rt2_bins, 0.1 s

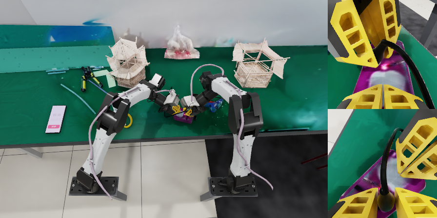R 347 -116 59, -24 64 -73, 92 40 5, 16. L 358 -74 46, -36 -83 -43, -92 39 2, 0. Camera -112 -1 929, 48 0 -88, 0 -100 0

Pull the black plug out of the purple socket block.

0 128 128 129 129 129 128 255 127 130 122 132 129 129 255
